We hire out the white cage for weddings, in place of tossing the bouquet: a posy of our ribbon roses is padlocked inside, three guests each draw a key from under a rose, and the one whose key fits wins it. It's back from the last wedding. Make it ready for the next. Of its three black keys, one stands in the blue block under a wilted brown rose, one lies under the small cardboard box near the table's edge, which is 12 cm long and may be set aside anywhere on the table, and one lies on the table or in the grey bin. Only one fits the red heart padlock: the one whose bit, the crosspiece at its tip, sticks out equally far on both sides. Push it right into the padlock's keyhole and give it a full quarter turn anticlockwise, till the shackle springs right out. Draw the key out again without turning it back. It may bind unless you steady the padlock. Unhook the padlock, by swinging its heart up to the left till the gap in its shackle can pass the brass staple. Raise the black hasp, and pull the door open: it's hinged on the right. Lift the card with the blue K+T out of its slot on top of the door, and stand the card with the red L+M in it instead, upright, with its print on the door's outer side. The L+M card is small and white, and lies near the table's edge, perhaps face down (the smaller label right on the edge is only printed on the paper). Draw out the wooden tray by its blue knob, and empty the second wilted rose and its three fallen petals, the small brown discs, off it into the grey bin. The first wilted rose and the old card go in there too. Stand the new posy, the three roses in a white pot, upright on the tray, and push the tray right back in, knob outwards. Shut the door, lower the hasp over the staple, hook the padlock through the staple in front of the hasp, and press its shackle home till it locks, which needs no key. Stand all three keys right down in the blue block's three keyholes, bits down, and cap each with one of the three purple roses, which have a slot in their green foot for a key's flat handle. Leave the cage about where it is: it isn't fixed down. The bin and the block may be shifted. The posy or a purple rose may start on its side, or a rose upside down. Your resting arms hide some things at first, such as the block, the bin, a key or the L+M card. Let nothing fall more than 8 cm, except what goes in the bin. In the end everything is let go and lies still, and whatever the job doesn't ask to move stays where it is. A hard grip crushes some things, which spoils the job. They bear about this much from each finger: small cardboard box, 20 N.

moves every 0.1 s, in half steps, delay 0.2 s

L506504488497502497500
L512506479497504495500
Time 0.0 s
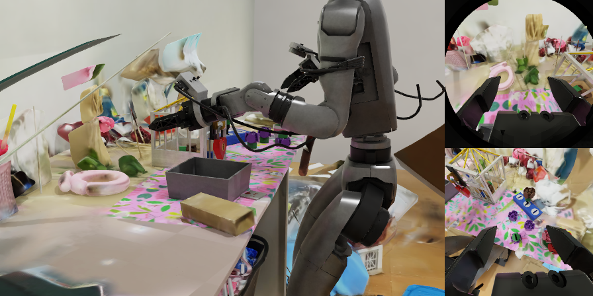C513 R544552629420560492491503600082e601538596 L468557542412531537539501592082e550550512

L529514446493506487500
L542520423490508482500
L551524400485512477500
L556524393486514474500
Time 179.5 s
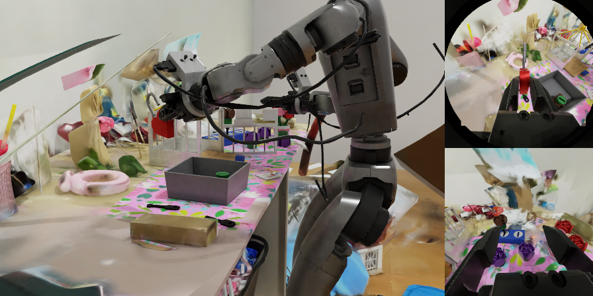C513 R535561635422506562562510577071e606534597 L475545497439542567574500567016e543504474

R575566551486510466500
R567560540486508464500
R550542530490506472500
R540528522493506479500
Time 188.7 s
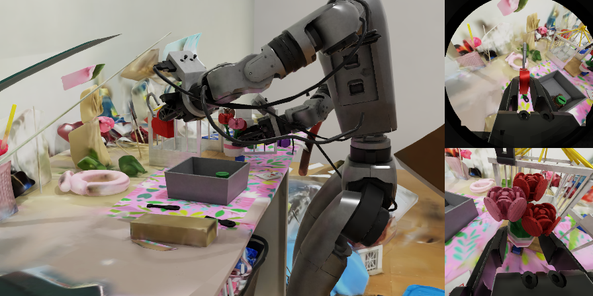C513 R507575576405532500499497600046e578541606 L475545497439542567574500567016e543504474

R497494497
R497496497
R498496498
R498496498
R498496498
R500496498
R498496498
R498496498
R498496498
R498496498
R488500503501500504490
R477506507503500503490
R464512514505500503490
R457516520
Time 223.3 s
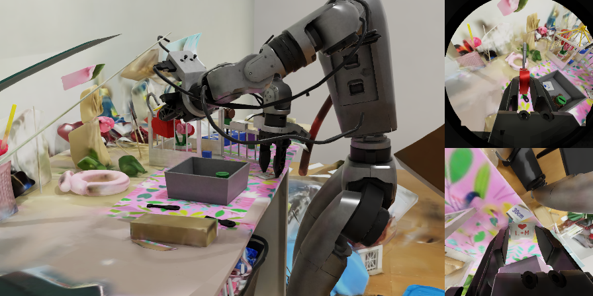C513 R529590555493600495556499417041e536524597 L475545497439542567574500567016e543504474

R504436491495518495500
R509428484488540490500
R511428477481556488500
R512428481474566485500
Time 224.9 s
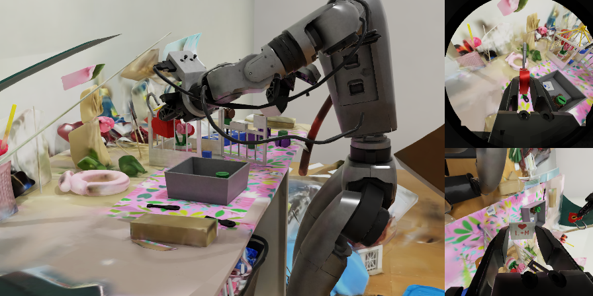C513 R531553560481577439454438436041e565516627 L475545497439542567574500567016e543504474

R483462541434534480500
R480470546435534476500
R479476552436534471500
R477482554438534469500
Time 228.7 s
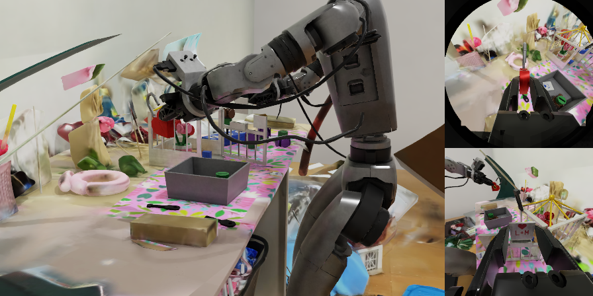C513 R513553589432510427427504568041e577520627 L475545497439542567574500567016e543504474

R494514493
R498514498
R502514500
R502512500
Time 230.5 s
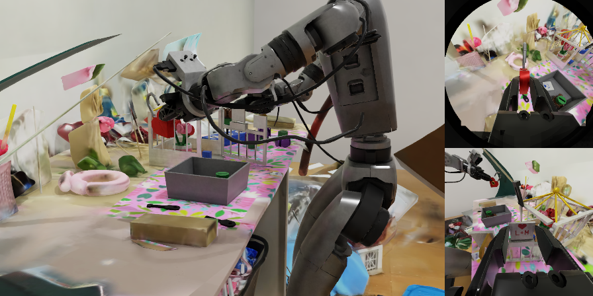C513 R511557587432510427427504569041e575524625 L475545497439542567574500567016e543504474

R502506500
R502506502
R502508500
R502510500
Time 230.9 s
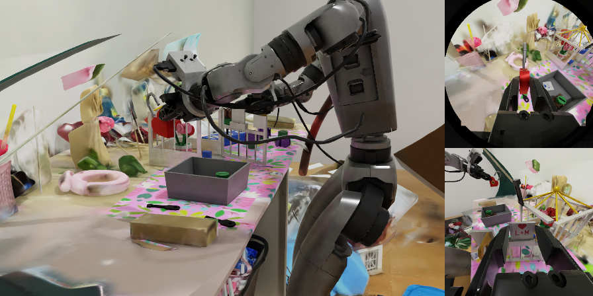C513 R511558587432510427427504569041e575524624 L475545497439542567574500567016e543504474

R502512500
R502512502
R502512502
R502508502
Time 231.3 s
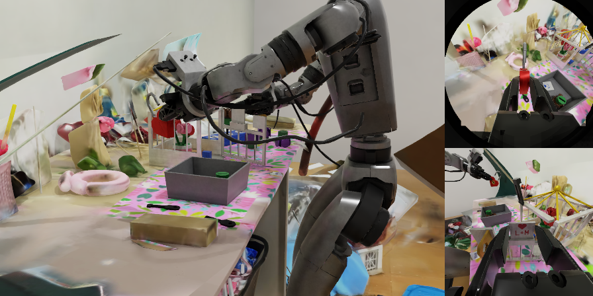C513 R511559587432510427427503568041e575525624 L475545497439542567574500567016e543504474

R502504502
hold
hold
hold
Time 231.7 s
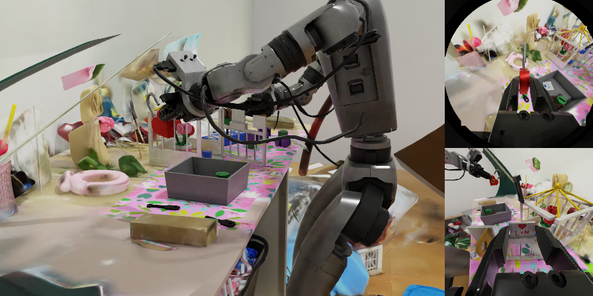C513 R511560587432510427427504568041e575526623 L475545497439542567574500567016e543504474

hold
R500504500498502502500
R498506500497504503500
R498504500498504502517
R498500502500502502517
R498498502500500502511
hold
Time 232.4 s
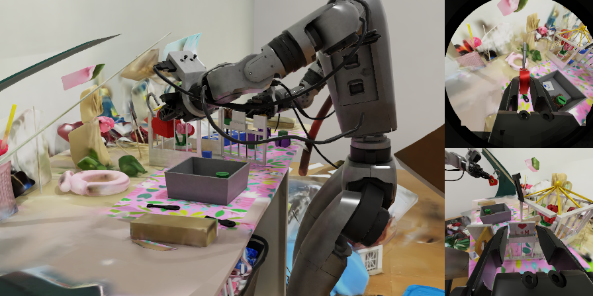C513 R512561586431509428428504569051e575527622 L475545497439542567574500567016e543504474

hold
hold
hold
hold
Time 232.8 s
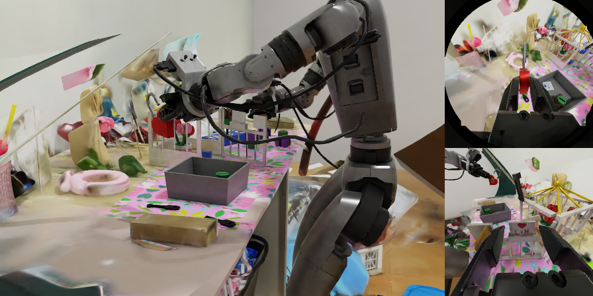C513 R512561587431509428428503569057e575527622 L475545497439542567574500567016e543504474

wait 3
R508500508
R516498517
R522510518505514495487
R522520516510526492487
R522530497514528491460
R519536485516528488467
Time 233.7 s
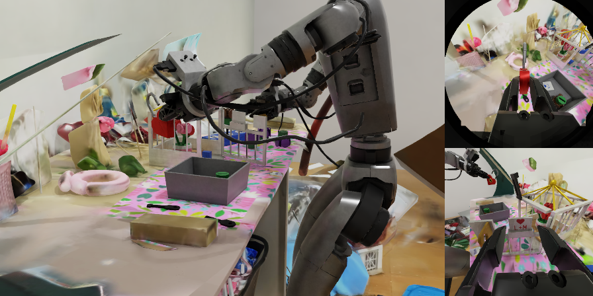C513 R514562589427511432432503573049e577526623 L475545497439542567574500567016e543504474

R505528476512522491468
R493520467509514494484
R479512464505514497500
R475508463503518497500
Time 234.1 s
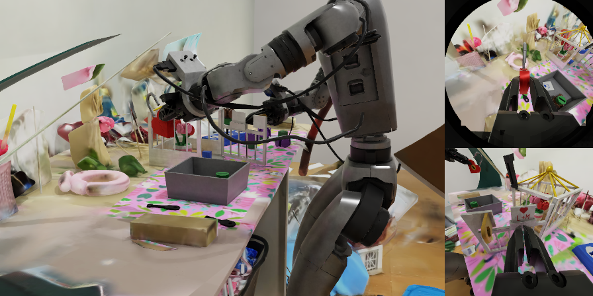C513 R515566588418519446445500584002e581526623 L475545497439542567574500567016e543504474

R470504466502522498500
R466502469500522498500
R461502474500522498500
R461500480502522500500
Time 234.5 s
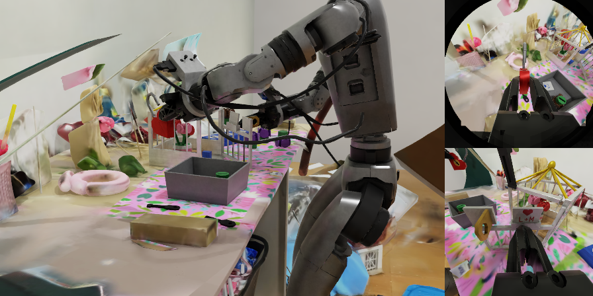C513 R510567583413520456455500589000e580529620 L475545497439542567574500567016e543504474

R462500488502520500500
R463500492502518500500
R470500496502514500500
R476500501502512500500
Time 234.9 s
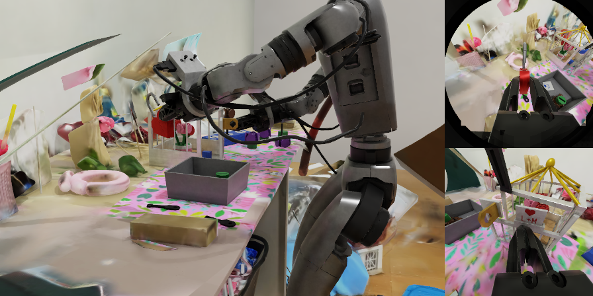C513 R502567580407521470470501595000e576534616 L475545497439542567574500567016e543504474

R482500504502510500500
R484500502500508500500
R490500500
R494498499
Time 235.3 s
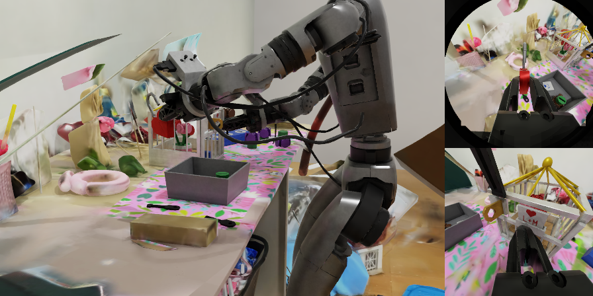C513 R498568580405521477476500597000e574536614 L475545497439542567574500567016e543504474

R494496501
R494496501
R494494501
R494494501
R495494503
R495494503
R495494503
R495494503
R495494503
R497494503
R497494503
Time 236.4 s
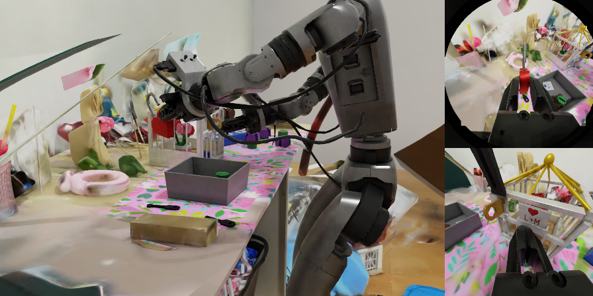C513 R498568580405522477477500597000e573536613 L475545497439542567574500567016e543504474

R498494500
R498496500
R509490496499496506500
R522486489498490511500
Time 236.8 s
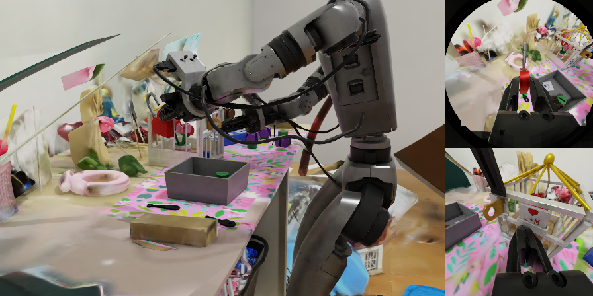C513 R498568580405522478477500597000e573536614 L475545497439542567574500567016e543504474

R538454477495478515500
R549428462496466517500
R546394457494462518500
R537376455491464516500
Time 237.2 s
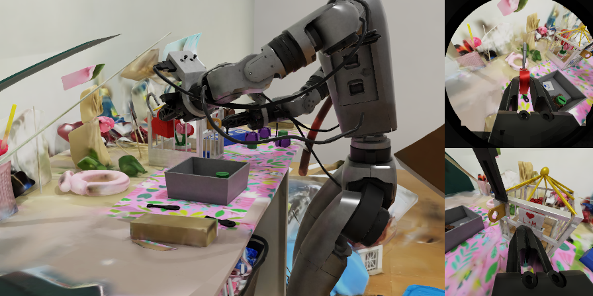C513 R500564580405516473473499596000e575534616 L475545497439542567574500567016e543504474

R501388459492472510500
R463408465491480506500
R442446470494488499500
R436474482497496495500
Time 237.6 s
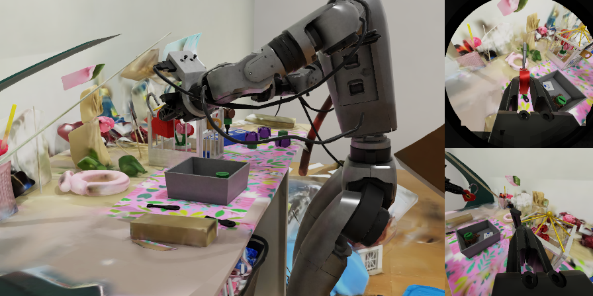C513 R504545576410506457457497590000e576526623 L475545497439542567574500567016e543504474

R454502486499498494500
R470522494
R493528497
R505524495
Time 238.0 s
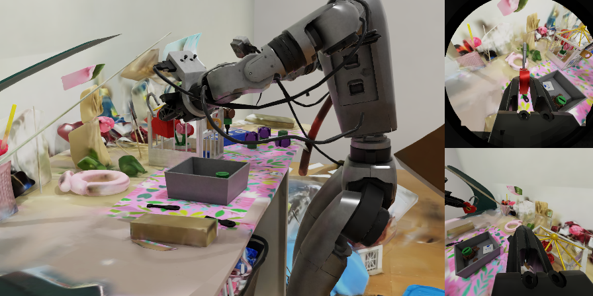C513 R492538571412504453453500588000e566526622 L475545497439542567574500567016e543504474

R520516489
R529516483
R537520481
R541526481
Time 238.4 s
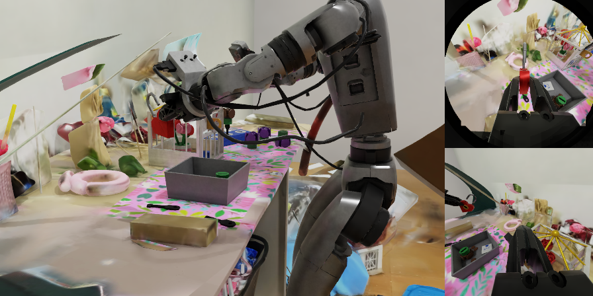C513 R492540571411504454454501589000e567528621 L475545497439542567574500567016e543504474

R545536480
R545544480
R541558481
R536560479
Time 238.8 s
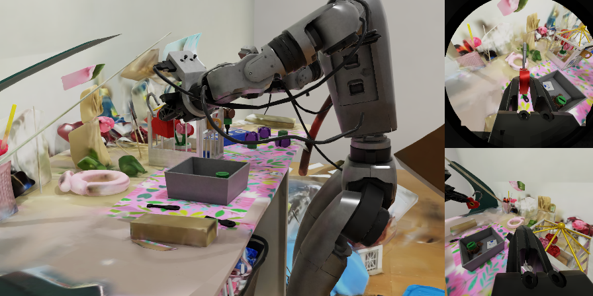C513 R498543569412504454454501589000e570530620 L475545497439542567574500567016e543504474

R529568481
R523576485
R512576491
R505576495
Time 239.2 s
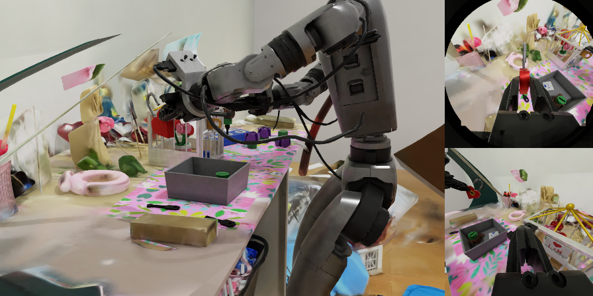C513 R502554567411505455455501589000e574534616 L475545497439542567574500567016e543504474

R496562499
R490552500502494498500
R484538504
R479534507
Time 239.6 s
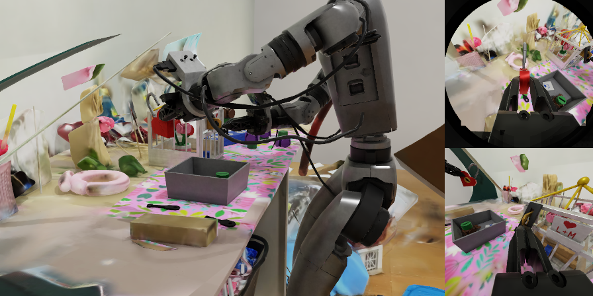C513 R501565567412505454454500589000e572539610 L475545497439542567574500567016e543504474

R483526506
R487520505
R490514502
R492510500
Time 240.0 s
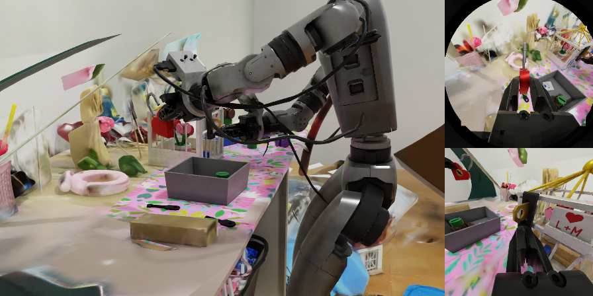C513 R497569569412505453453500588000e569541606 L475545497439542567574500567016e543504474

R494508501
R497506503
R498504502
R498504502
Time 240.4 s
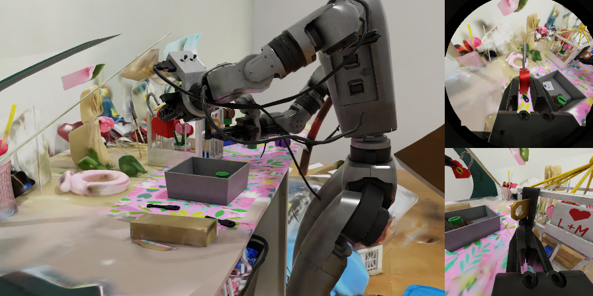C513 R496570569413505451451500587000e567541605 L475545497439542567574500567016e543504474

R498504502
R499504504
R498504502
R499504504
R498504502
R498504502
R498504502
R498504502
R498504502
R508504508 L505504511498506498490
R518502514 L509506523494510499490
R541492526502500498500 L523516554483524498490
R560484530503498497500 L534524578476536495490
R573468523503492493500 L546532602470546494490
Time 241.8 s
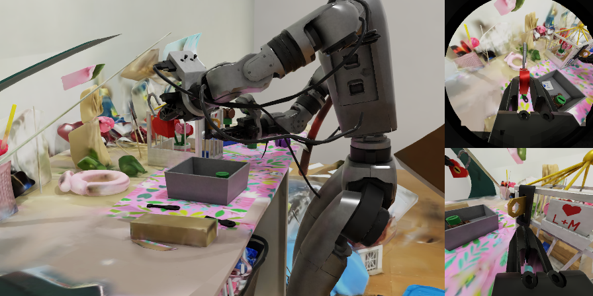C513 R497571572412506454454500589000e569540607 L476545499442544568576501564016e542504474

R574460512503488493500 L549538610466550493490
R565460506503486493500 L554542613461554492490
R555466500501488494500 L556546610461554490490
R540478495501490494500 L561552607459552489490
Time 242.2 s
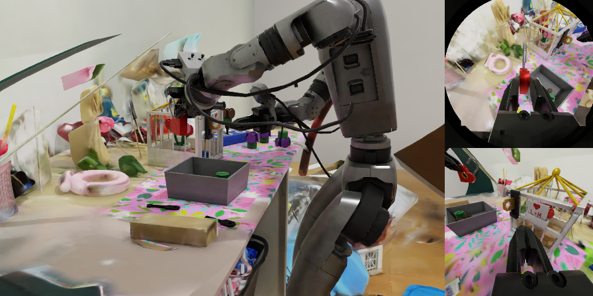C513 R507566580412511455454499589000e578534616 L482548517462556574591509541016e540503475

R531486493499492496500 L563554605457552489490
R521494491497494497500 L560554603457552489490
R517500492 L557554600457552491490
R512502491 L553550589459548493490
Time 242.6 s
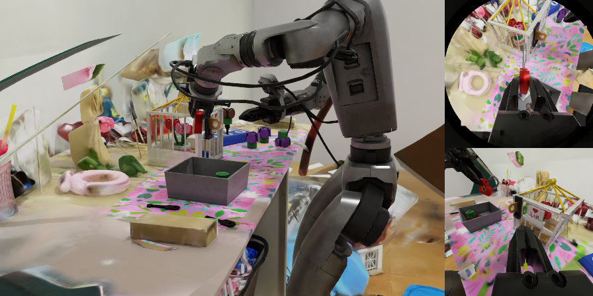C513 R512562581413514452452498588000e581528621 L490553538488571570599511507016e532511480

R512504491 L549544579462544494490
R512504491 L537536563468536495490
R512504491 L526532554473528498490
R512504491 L517522531482518500490
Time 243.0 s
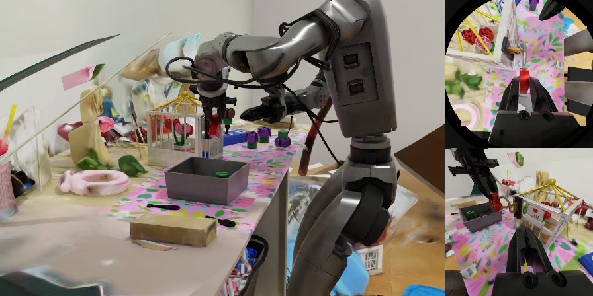C513 R512561581413514452452499588000e582528621 L498559554508582556597505478016e520517492

R512504491 L512512524488514503490
R510502492 L503504512493508504490
R506500492 L500498510497506503490
R505498495 L499496506
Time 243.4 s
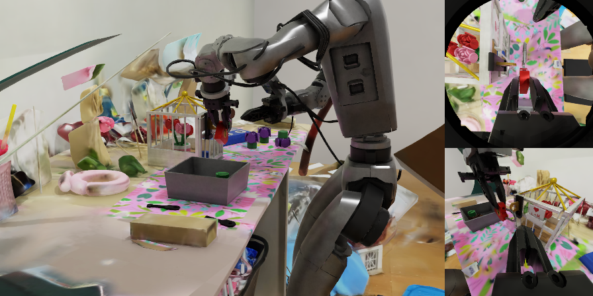C513 R513562581414514452451500587000e582528621 L502563561516588544594500465016e515519502

R503500497 L500494508
R503500497 L500492508501504504490
R503502497 L498492509501504506490
R503502497 L500492510501504506490
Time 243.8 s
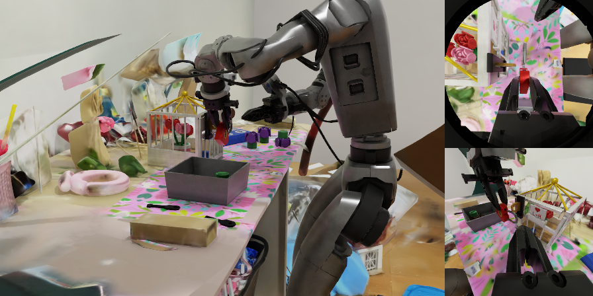C513 R513562581414514451451500587000e582528621 L502564561517589543594499465016e514519503

R503502497 L498492509501504506490
R503502497 L498492509501504504490
R503502497 L498492509501504504490
L498492509501504506490
L500494510503504503490
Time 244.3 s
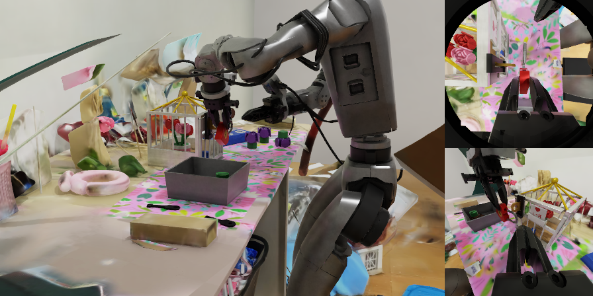C513 R513562581414514451451500587000e582528621 L502564561517589543594499465016e514519503

L500492510503504503490
L500494508501504504490
L500494508
L500494508
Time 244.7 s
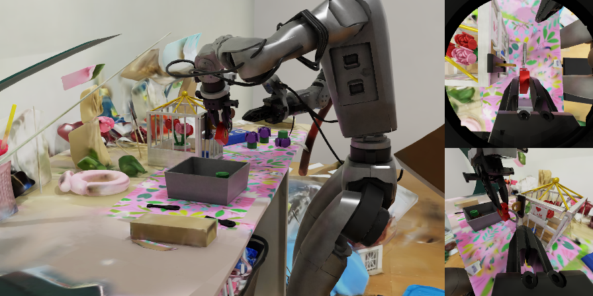C513 R514562580414514451450500587000e582528621 L502564561517589543594499465016e514519503

L500494508
L500494508501504504490
L500492508501504504490
L499494506
L499494506
L499496506
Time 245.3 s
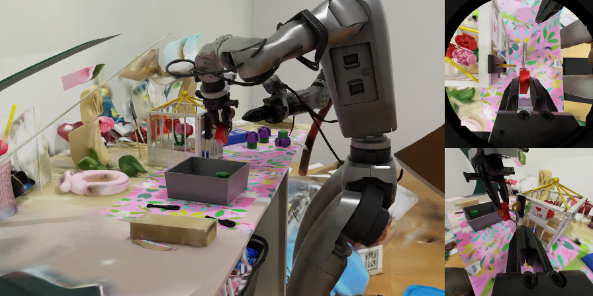C513 R514562580414514451450500587000e582528621 L502564561517589543594499465016e514518503

L499496506
L499494506
L499494506
L499494506
L499496506
L499496506
L501496504
L501496504
L501496504
L499498504
L499496504
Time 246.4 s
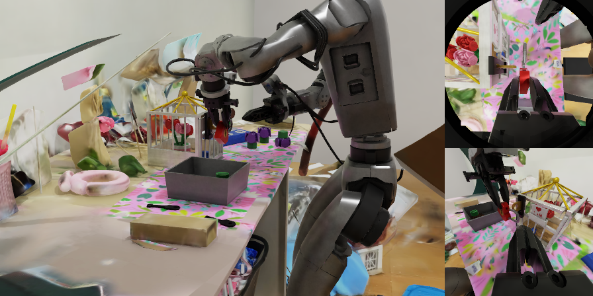C513 R514562580414514451450500587000e582528621 L502563561516589543593500464016e514518503

L499496504
L499498504
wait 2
L499498504
L501498504
L500498502
hold
L498498500497500503490
L498500498493500504490
L498500498493500504490
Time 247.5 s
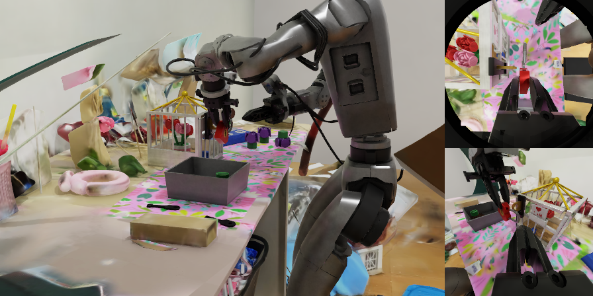C513 R514562580414514451450500587000e582528621 L502563562516589543593500464016e514518504

L500502498493500504490
hold
hold
hold
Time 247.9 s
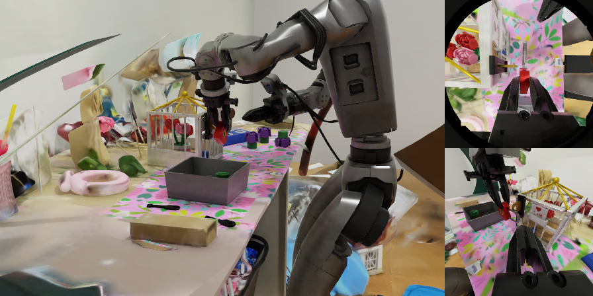C513 R514562580414514451450500587000e582528621 L502564561515591539593500464016e513518505

hold
hold
hold
hold
